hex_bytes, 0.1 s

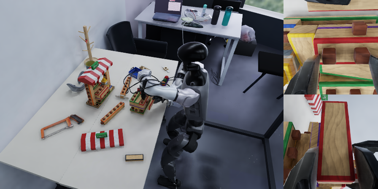R 73 892 865, -79 -1 -61, 1 -100 0, 31. L 22 864 876, -1 100 0, -38 -1 -92, 45. Camera 972, 0 70 72, 100 0 0

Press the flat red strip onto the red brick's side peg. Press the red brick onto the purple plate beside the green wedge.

7EE7FF80C800800800C348078038007F0802812995
